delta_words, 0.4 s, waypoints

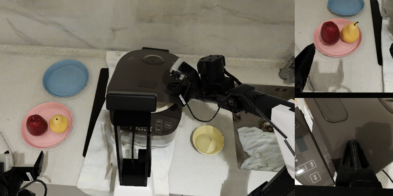R 75 679 444, -62 60 50, 61 -2 79, 0. L -373 764 256, 1 33 94, 100 -2 0, 101. Camera 978, 0 86 51, 100 0 0

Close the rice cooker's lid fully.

R left 14 down 58 near 22 tipnear 7 cw 2 tipright 7
